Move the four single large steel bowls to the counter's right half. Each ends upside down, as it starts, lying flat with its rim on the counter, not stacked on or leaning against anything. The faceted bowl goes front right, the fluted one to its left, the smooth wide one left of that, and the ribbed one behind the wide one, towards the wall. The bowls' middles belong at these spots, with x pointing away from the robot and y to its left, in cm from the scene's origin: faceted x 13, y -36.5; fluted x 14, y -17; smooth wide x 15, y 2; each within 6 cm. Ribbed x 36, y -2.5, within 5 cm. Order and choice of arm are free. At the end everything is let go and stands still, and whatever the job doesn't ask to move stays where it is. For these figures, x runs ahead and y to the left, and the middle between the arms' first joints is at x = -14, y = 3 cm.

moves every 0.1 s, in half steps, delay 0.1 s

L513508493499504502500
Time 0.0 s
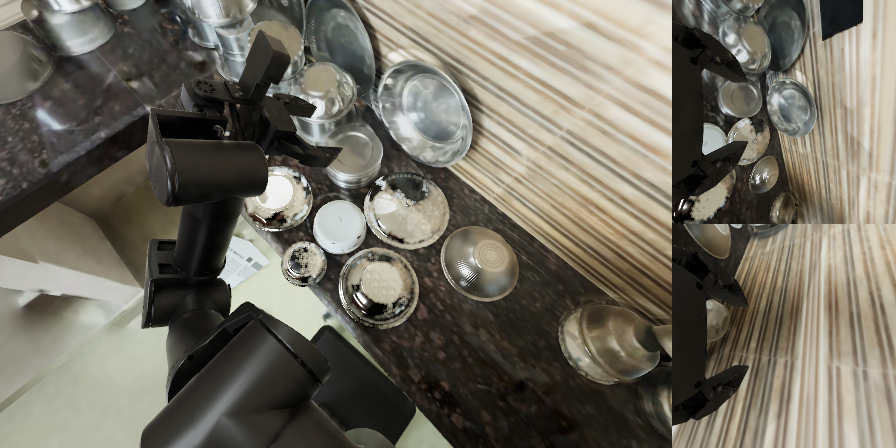C569 R667609235544524586589497455103e581641150 L500616343571559537547499412104e440627264

L528514484499510502500
L562532462498522506500
L589548448497532510500e498496503
L612558435496540512500e499494512
L615564430496542515500
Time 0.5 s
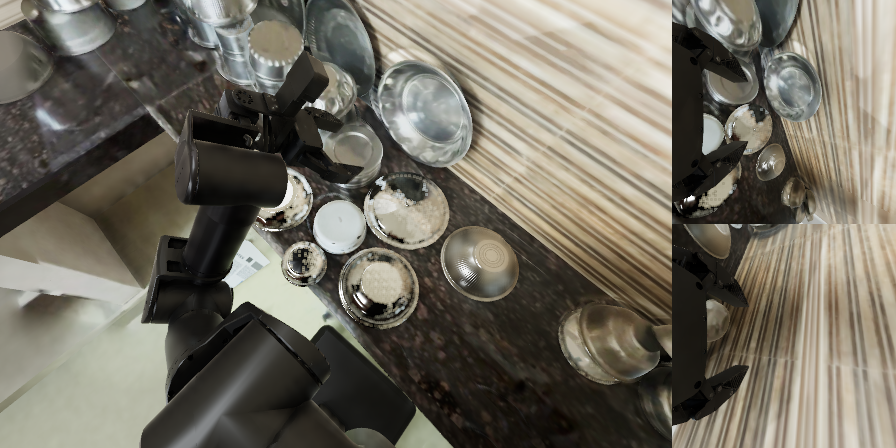C569 R667609235544524586589497455103e581641150 L517626334574565521527500404104e441627266

L625566425497544513500
L623564426499544514500
L623562426499544514500
L624560429502544514500
L625560430503546512500
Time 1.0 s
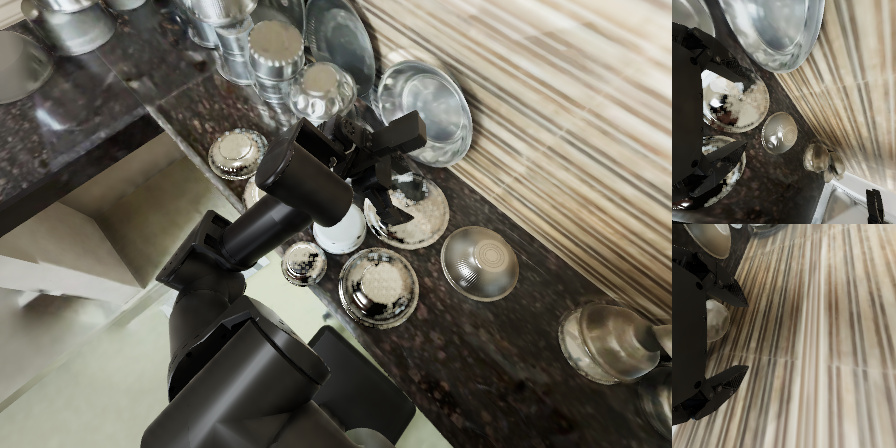C569 R667609235544524586589497455103e581641150 L548643315567574492489499401104e449626275

L625558430503546512500
L615552437504540511500
L607546444507536511500
L578530462505526506500
L551514477503516502500
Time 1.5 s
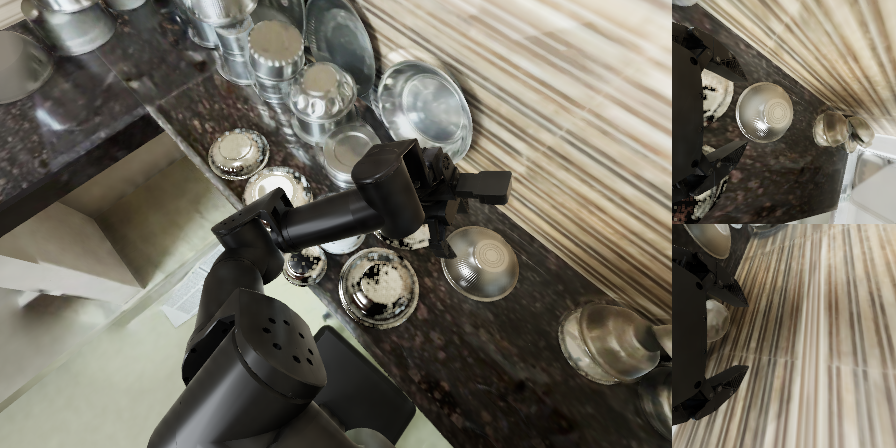C569 R667609235544524586589497455103e581641150 L574657299553580474457499410104e465624286

L525504494502506501500
L511500496
hold
hold
hold
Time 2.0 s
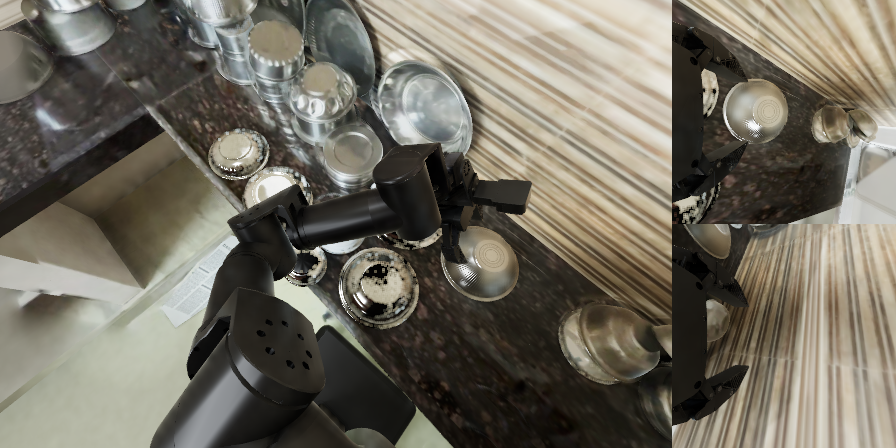C569 R667609235544524586589497455103e581641150 L577657298552581473454500411104e470624287

L500518500
L500534500
L502558497
L505570496
L510554490
L515534484
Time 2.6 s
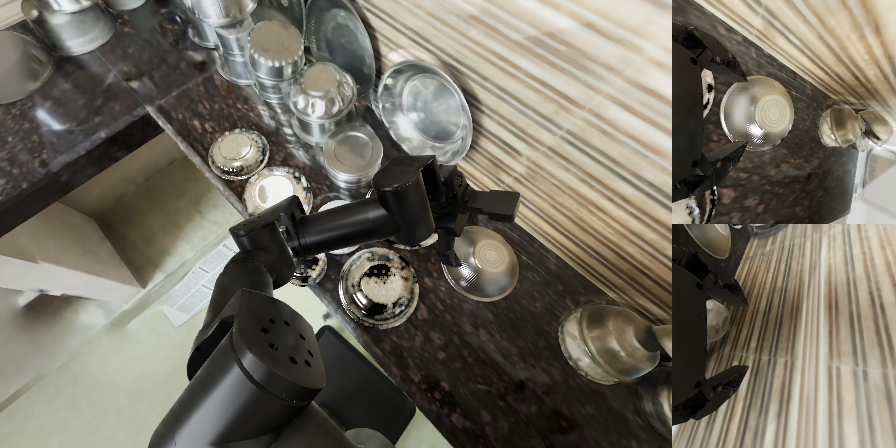C569 R667609235544524586589497455103e581641150 L579670298552581473455500411104e471627284

L522512484
L525502484
L538502481
L549502473
L560500466
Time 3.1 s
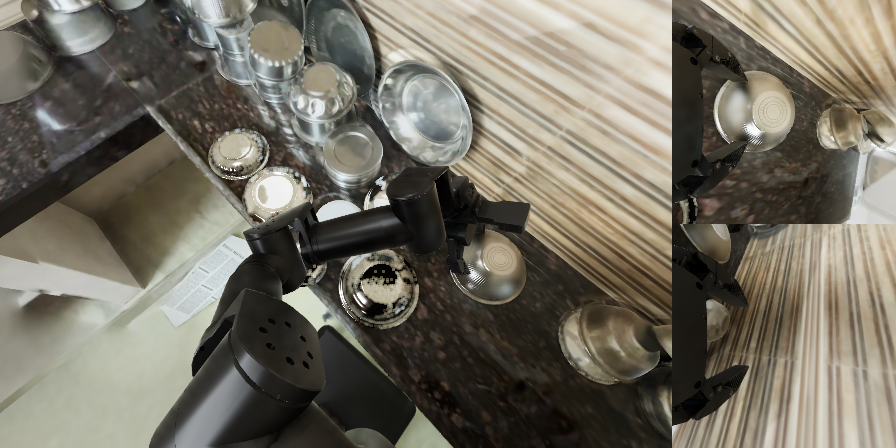C569 R667609235544524586589497455103e581641150 L586670294552581474455500411105e477629282

L566500460
L557500469
L544500473
L532500482
L527500485
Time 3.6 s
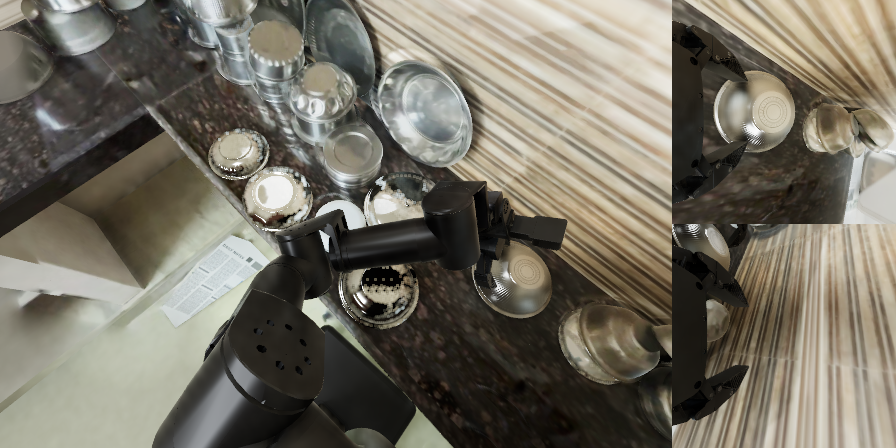C569 R667609235544524586589497455103e581641150 L599670287552581473454500411105e488629280

L515502491
L505502496
hold
hold
L492484504
L484468508
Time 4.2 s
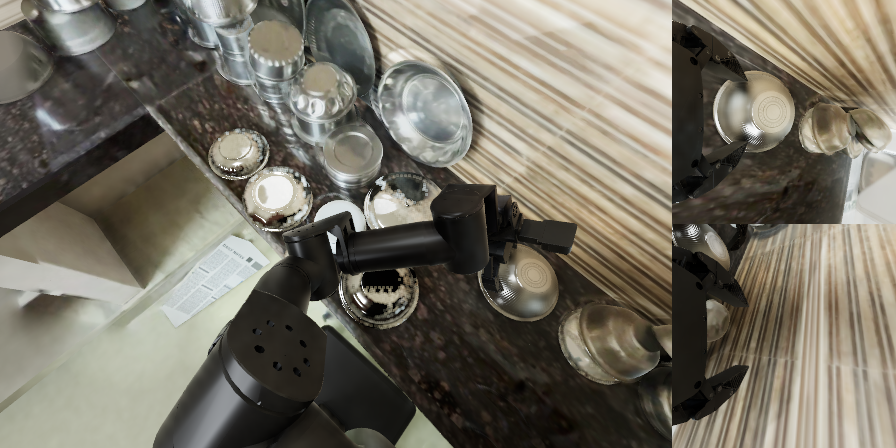C569 R667609235544524586589497455103e581641150 L599669286552581472454499411105e488628282

L466434521504502498500
L449410533506502499500
L420418554514500498489
L396432566522500497489
L373452571526500500479
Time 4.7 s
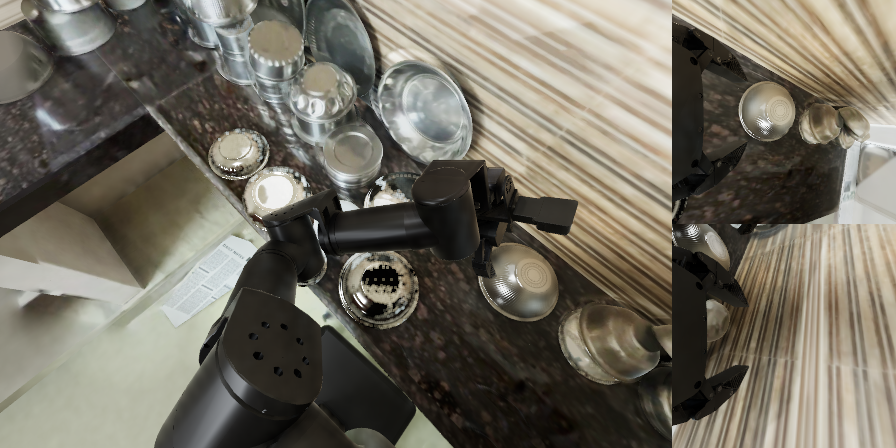C569 R667609235544524586589497455103e581641150 L584652294552582478453507412098e477622288

L365460572526500502484
L359466570525500507479
L359468570527502508485
L357474569527502511478
L353484568525502514484
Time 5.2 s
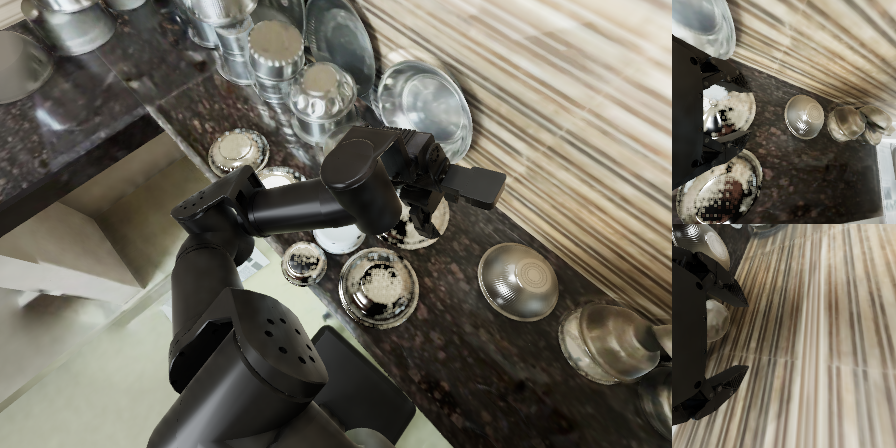C569 R667609235544524586589497455103e581641150 L547641314549587499450527418065e444611286

L350498566524504518475
L347510563524504521482
L346524558520506523473
L346532555516504525481
L353534558512504524476
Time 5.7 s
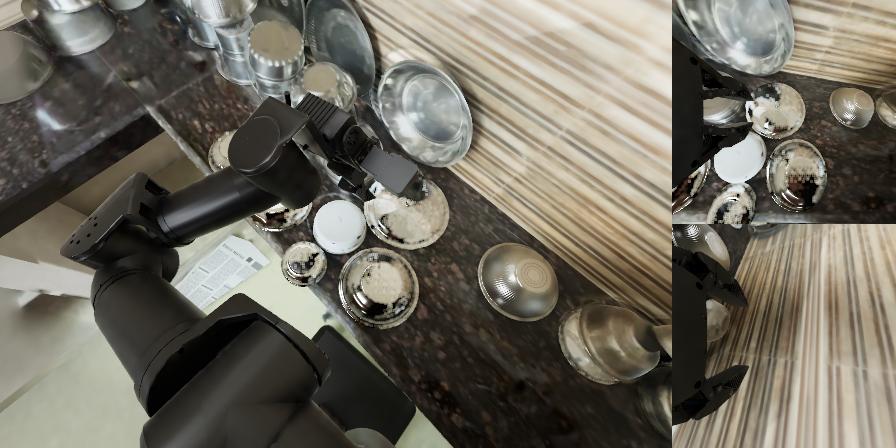C569 R667609235544524586589497455103e581641150 L515641330535593515440534428033e425603275

L362532560508504522484
L377532564504502518486
L391530565502502514492e481470492
L404530567501502511494e485464506
L407532567501502511500
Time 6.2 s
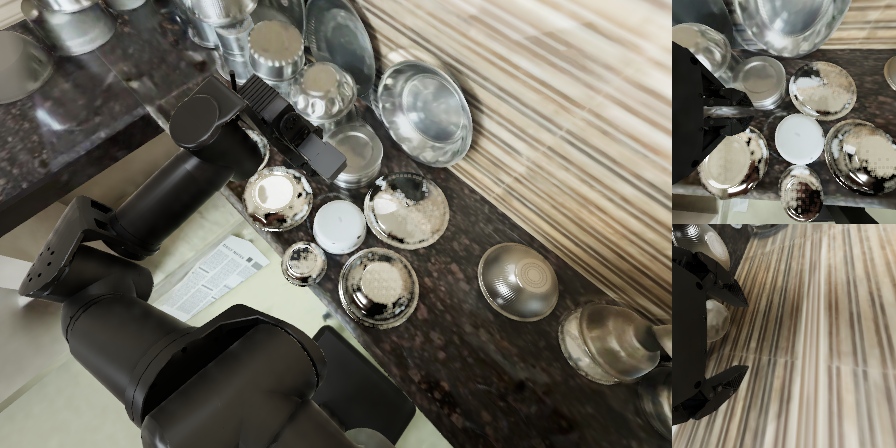C569 R667609235544524586589497455103e581641150 L486649346522596518432529432014e418601268

L432524548499502507500
L456514534
L482504516
L494500505
hold
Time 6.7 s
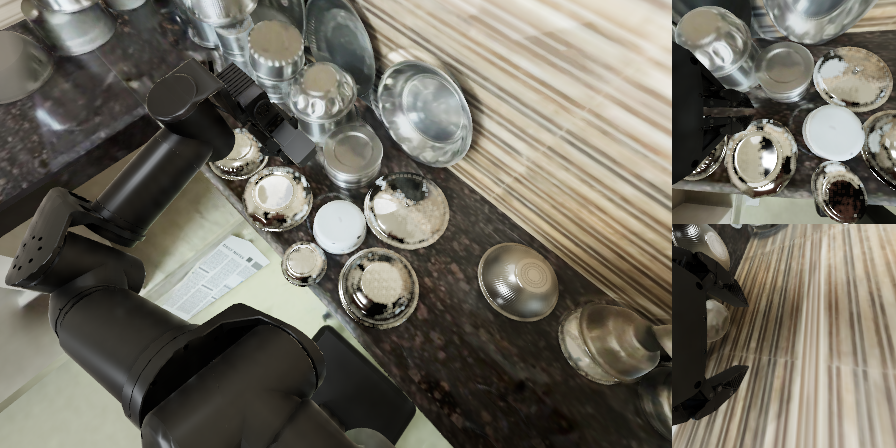C569 R667609235544524586589497455103e581641150 L475653353519597518431526433013e418597270

hold
L505516496
L508534493500498500500
L510560487
L514572483
L502556478
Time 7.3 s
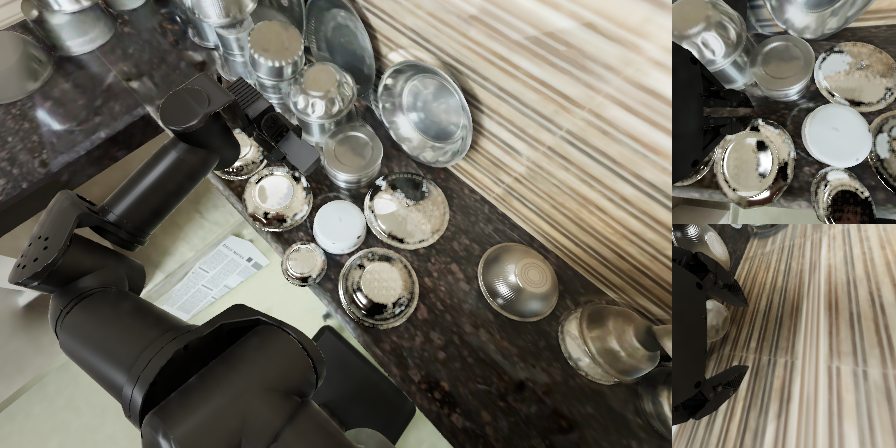C569 R667609235544524586589497455103e581641150 L477662352519596519432527432013e417599268

L489534479
L477514474
L469506465
L464504462
L464504462
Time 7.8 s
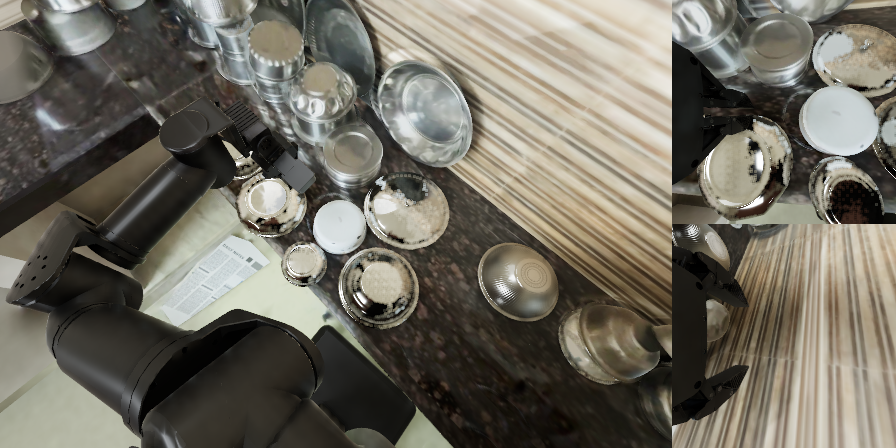C569 R667609235544524586589497455103e581641150 L471666345519596519431527432012e416602261

L469502471
L479500478
L489472489504498498507
L496446495506498495507
L480444480511498489520
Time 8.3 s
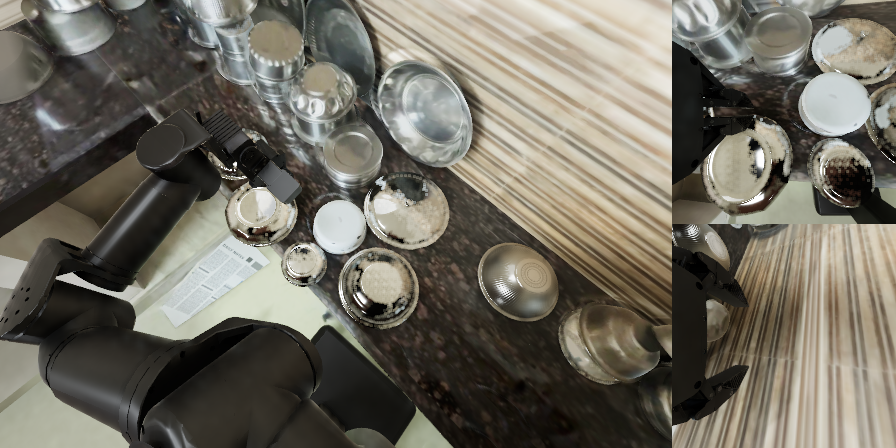C569 R667609235544524586589497455103e581641150 L467660341522595522432531433019e414604247

L461456459517498485516
L433478430520492478529
L417488415524492476522
L404498405524488476532
L404496405524488476523
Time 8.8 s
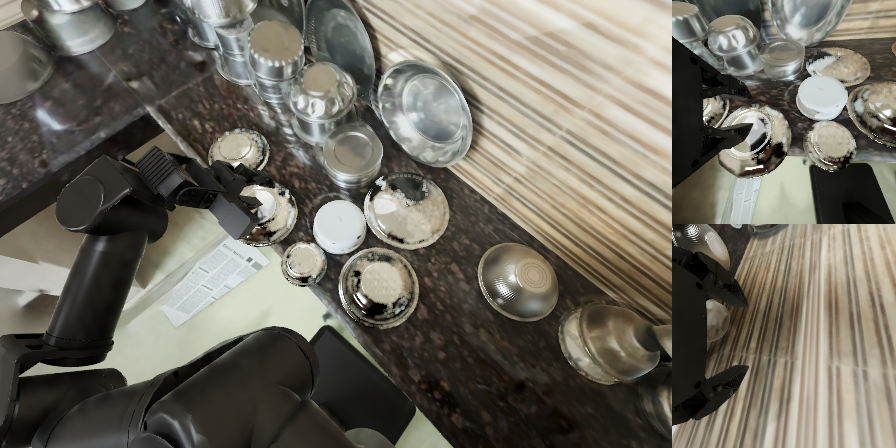C569 R667609235544524586589497455103e581641150 L452653323539582542443557441058e418610222

L419518422525490474529
L436538440529490472519
L467564471529492469520
L490580497532494469512e565580518
L505560509525496474510
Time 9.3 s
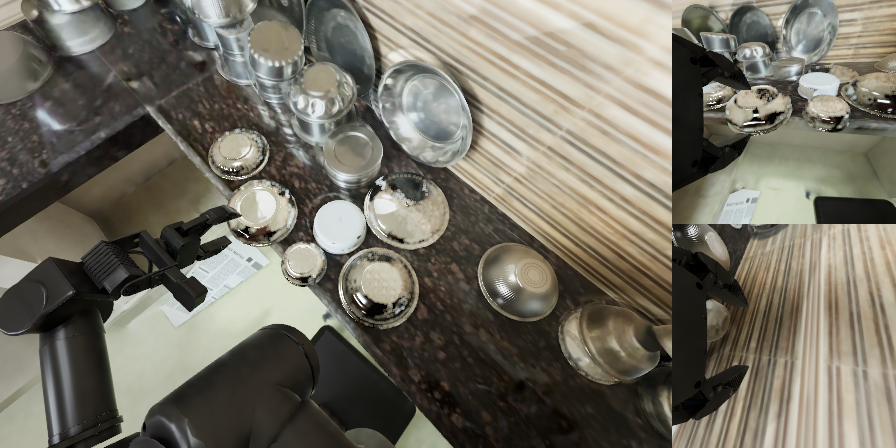C569 R667609235544524586589497455103e581641150 L441666313553559561460581457087e428618207

L505536509518496481505
L501512511510498490500
L501500508504498495500e494496501
L499496504e488488493
L501502496
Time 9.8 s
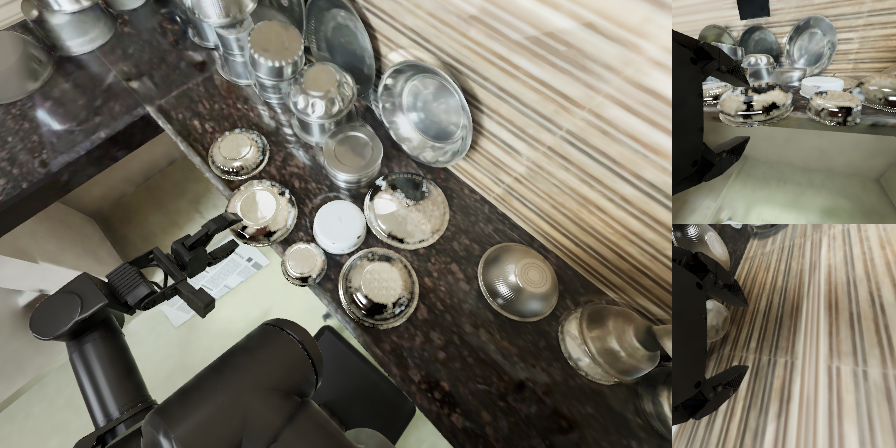C569 R667609235544524586589497455103e581641150 L442670314556550566468587462092e434625211

hold
hold
hold
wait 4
L505498506508500493500
L511496511514500488500
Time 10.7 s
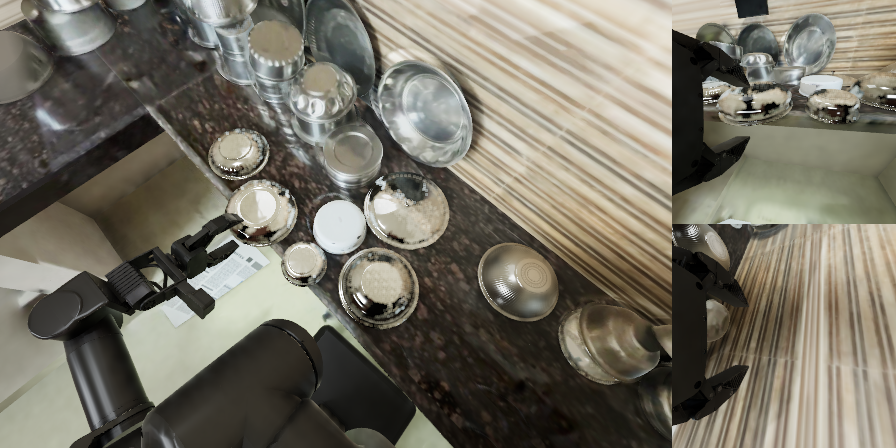C569 R667609235544524586589497455103e581641150 L443670314558546567469589465092e434626212

L520494526527498475500e518522522
L530490536537498465500e518522526
L525490527529500472495
L518484519519500482495
L505478509509500492492e483486492
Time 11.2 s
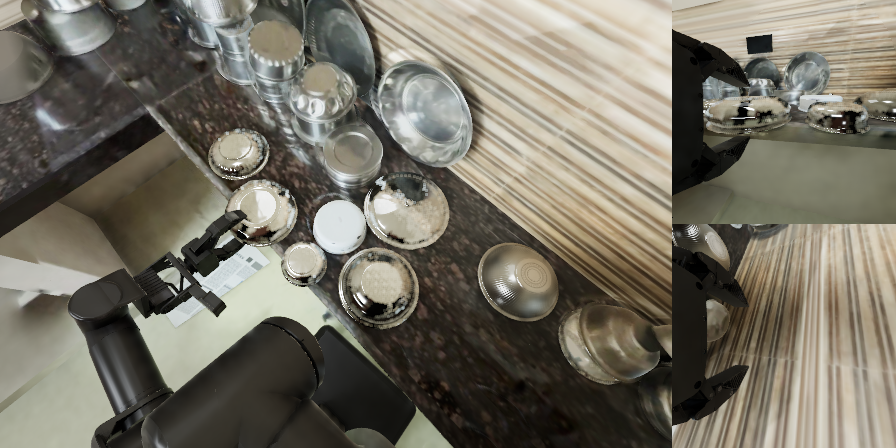C569 R667609235544524586589497455103e581641150 L448667320564519574488598486089e436628214

L500476500502500497494e473474479
L499476492499502502489
L498468493500502500492
L500442500505500496479e474468478
L502426504506500495482e469458471
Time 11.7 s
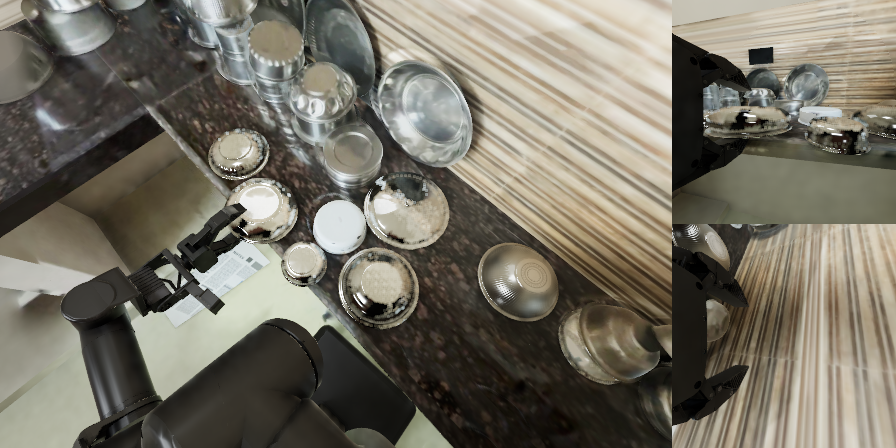C569 R667609235544524586589497455103e581641150 L448654321564512576493599491070e432624211

L515432507505502496472
L521430519506502495480
L531432532506502495473e482482496
L536438538508500496481e482482501
L540454534506502495478
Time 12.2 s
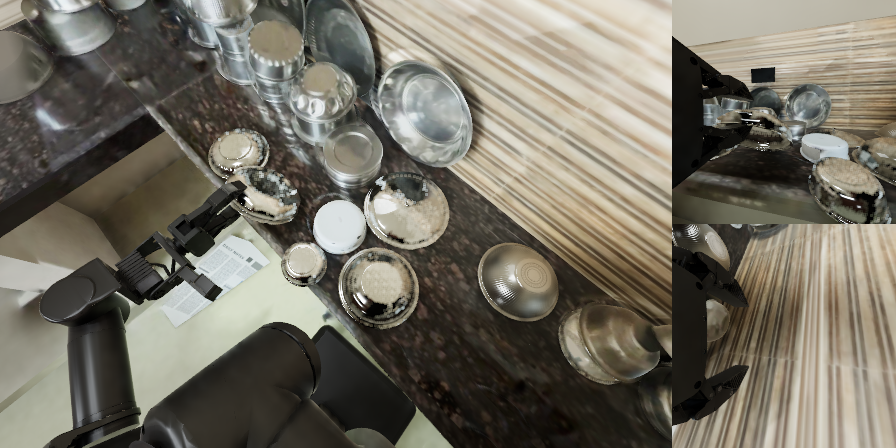C569 R667609235544524586589497455103e581641150 L453638327565505576497600497036e428620209

L535464533506502495486
L531474532505502496479
L529480528504502498484
L521486522501500498480e488492509
L515486517501500498487e485486503
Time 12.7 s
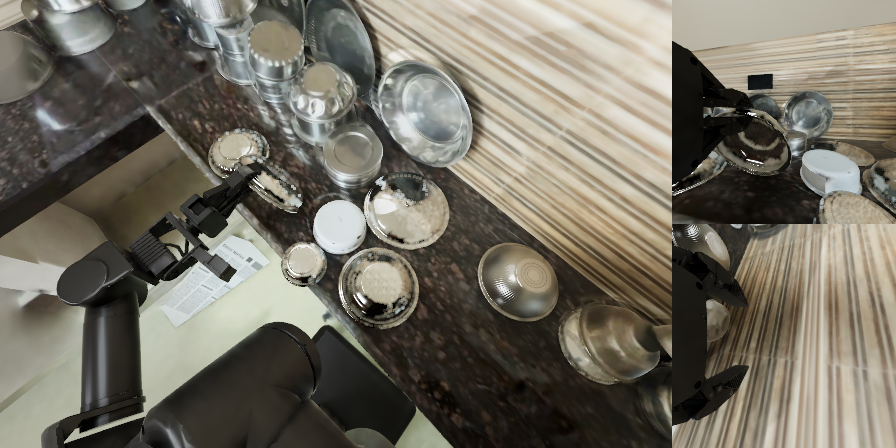C569 R667609235544524586589497455103e581641150 L460632335565500576500600500011e427619212

L511486506500502500491
L505482504500502500491
L503456502500500500491
L502432501
L501434498e471458488
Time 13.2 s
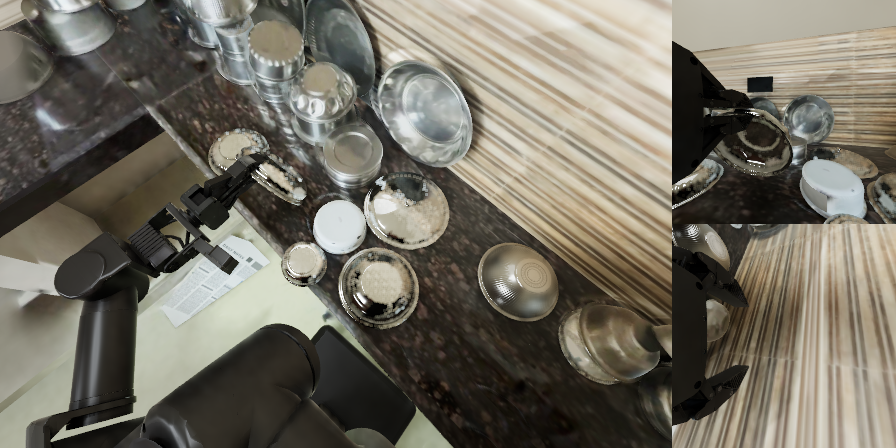C569 R667609235544524586589497455103e581641150 L462623336565500576501600499011e424616211

L498448499e472458491
L501474496
L500492497
hold
hold
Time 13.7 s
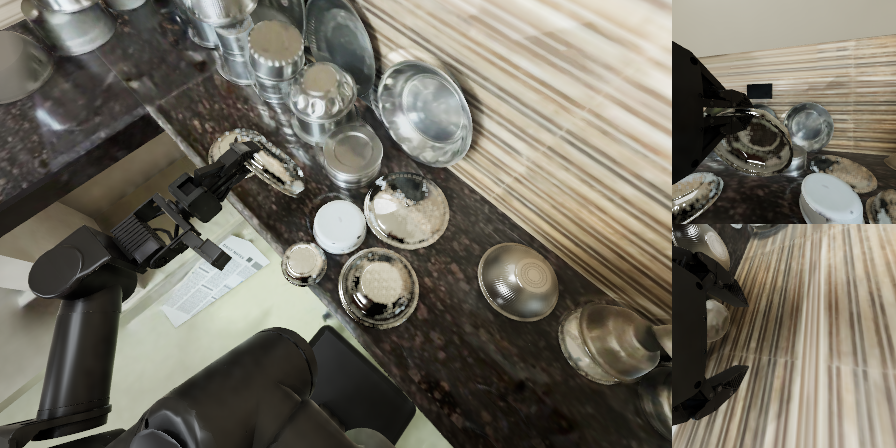C569 R667609235544524586589497455103e581641150 L461617336565500576500600499011e421611210

hold
L513494493503506500491
L528488484504510498491
L562482460506522495491
L594478439506534492491
L614486422505544494491e485488519
L624490412504552495491e481490534
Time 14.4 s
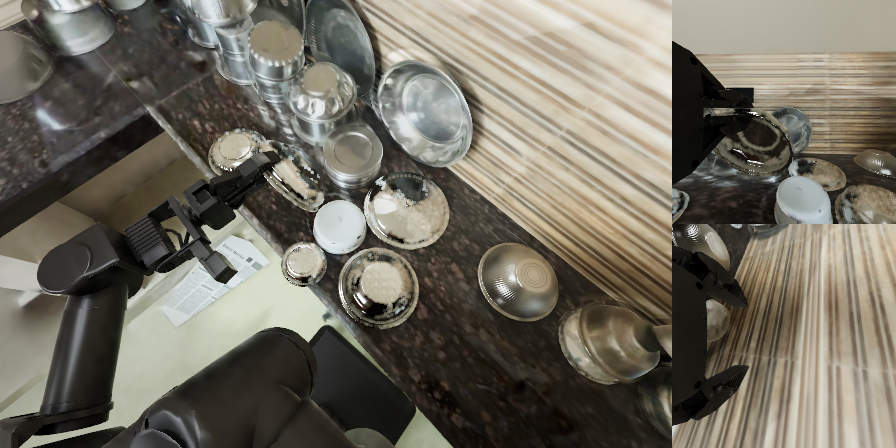C569 R667609235544524586589497455103e581641150 L479612324581493559505600504011e420611213

L629500406501556498491
L628498407502554497491
L628496407502556494491
L628494407502556494491
L628494407501556496491
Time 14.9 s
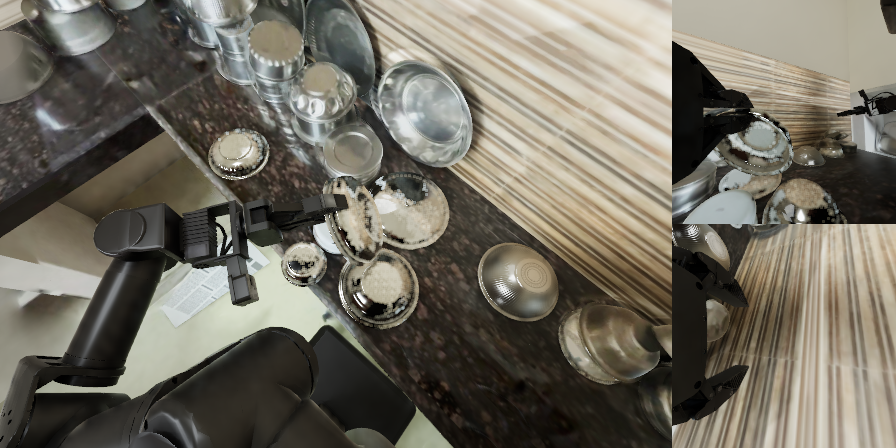C569 R667609235544524586589497455103e581641150 L511613299599491514509600501011e417611227

L629496403501558496491
L627498402501554496491
L626496400501548496491
L622498395501540496491
L618500391502534497491
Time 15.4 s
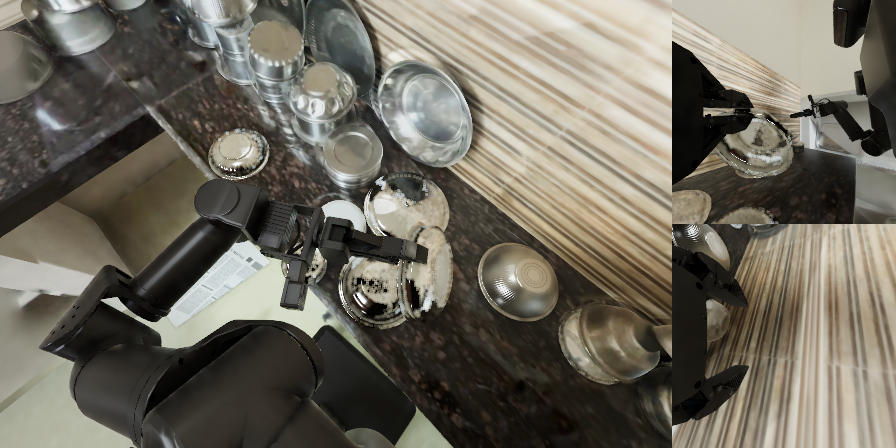C569 R667609235544524586589497455103e581641150 L543614275595488472511599495011e422617249

L613502391501526496491
L612502389501520496491
L610502385501514496491
L608500384501510496491
L608498384498508496491
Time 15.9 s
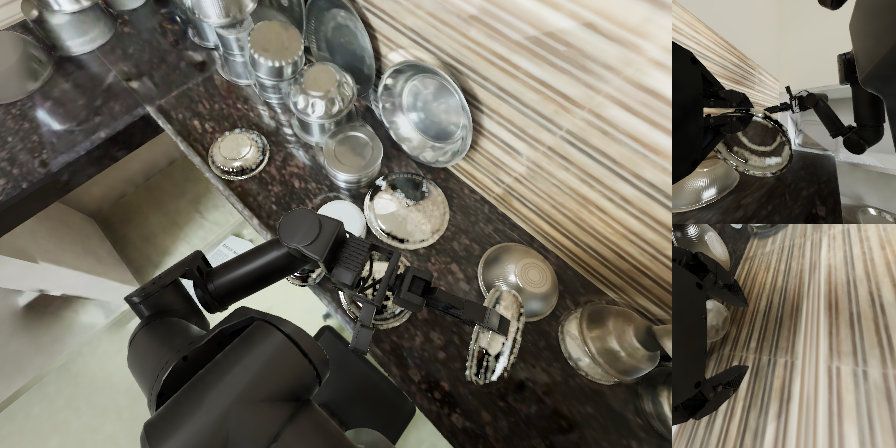C569 R667609235544524586589497455103e581641150 L571619247590490458509599496011e438629254

L608496384496508495491
L608496384498508493491
L609498387498506496491
L609500387497506498491e603534466
L609498387496508495491e603524479
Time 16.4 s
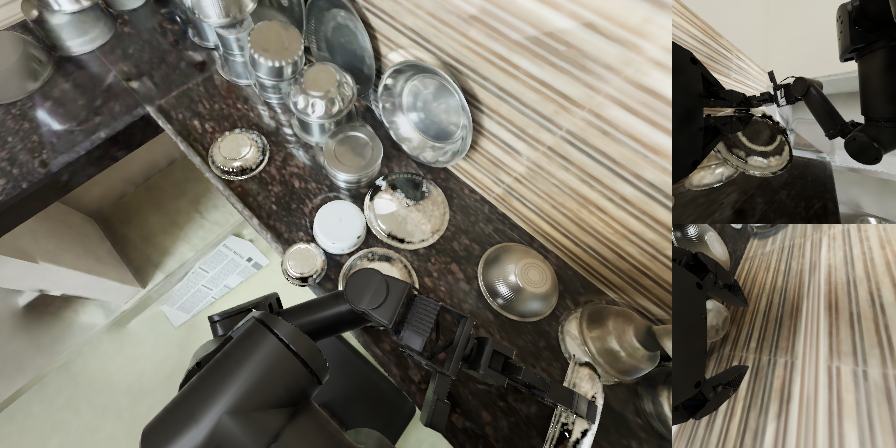C569 R667609235544524586589497455103e581641150 L598622219588488454510599494011e463642243

L607504383500508497491
L608502384500508497491
L610504385498508496491e613500492
L615510392498506499491e616490504
L605522404503506500491
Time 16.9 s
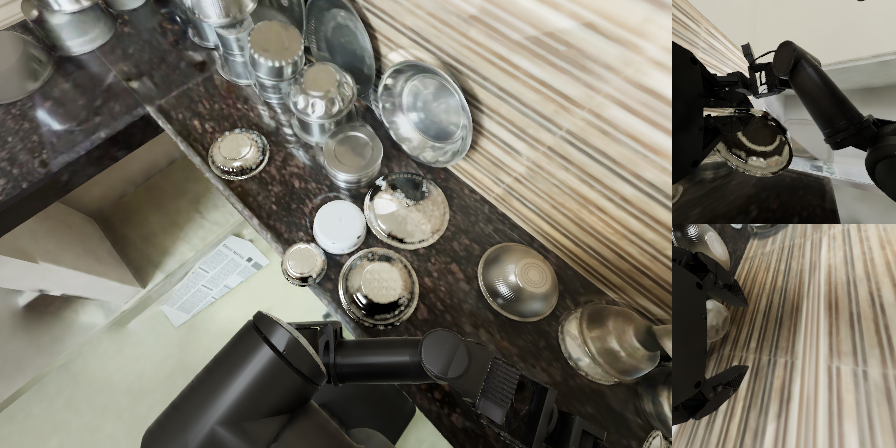C569 R667609235544524586589497455103e581641150 L629628190586487450510599492011e491643242

L599522422
L568526452
L539528467511504496491
L515518487507502498514
L501516493510504500500
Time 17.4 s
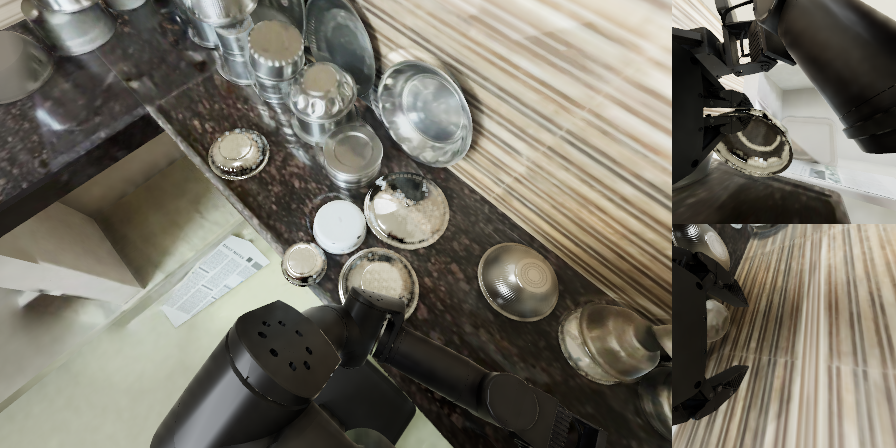C569 R667609235544524586589497455103e581641150 L641633181585487449511599492011e508637253

L488512506508502509515
L479516511511500516509
L470524519518500526522
L463534525522500537519e481488551
L462544526525500540530e492484549
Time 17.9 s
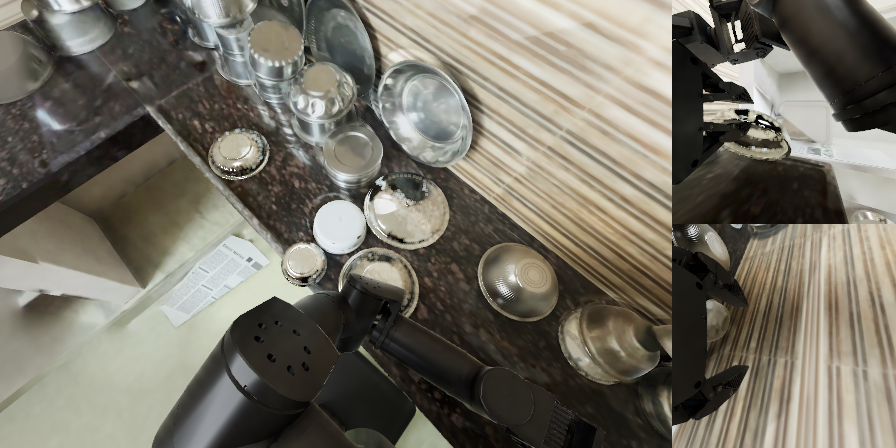C569 R667609235544524586589497455103e581641150 L635640184585511449489599504040e507635260

L464554520529502541521
L475560516525502537525
L484558511519502530517
L492558507517500524518
L497554500514500518512
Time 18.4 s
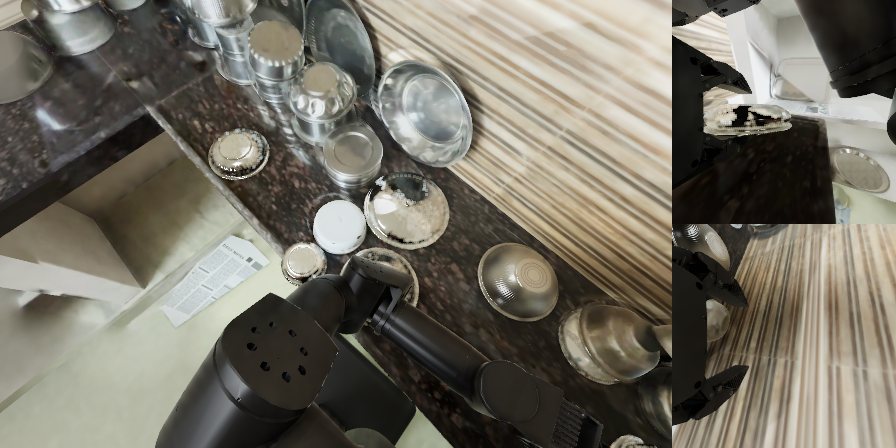C569 R667609235544524586589497455103e581641150 L629656188575547454459588524073e509632265

L496550499512500517512
L495546504512500517508
L488528506509500515505e517488508
L481514511507500513500e511486516
L475504516508502509500
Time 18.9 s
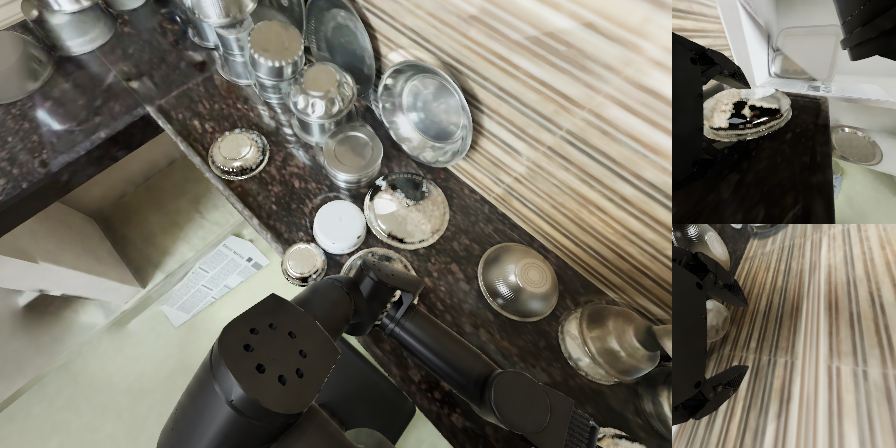C569 R667609235544524586589497455103e581641150 L625666190567563460446578532085e511631266

L470502522507502508500
L467502523505500506500
L470500522504500505500
L483500512
L495500506
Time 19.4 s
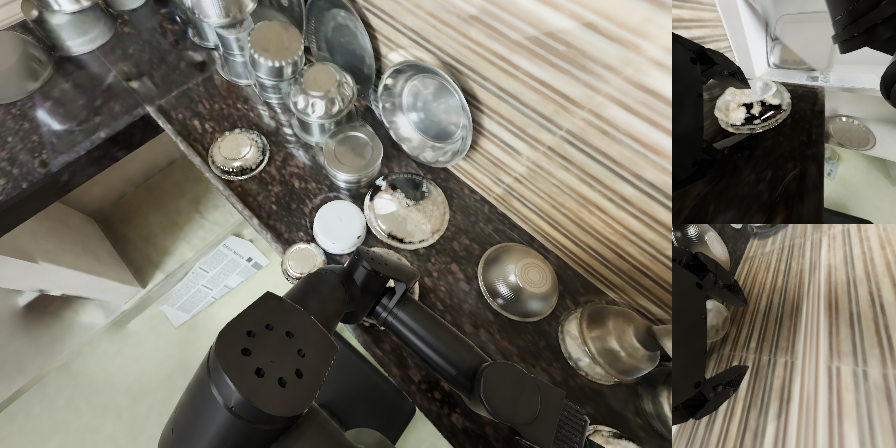C569 R667609235544524586589497455103e581641150 L619667194563567461443574534085e509630269

hold
hold
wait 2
L492482507
L484464511
L469432527
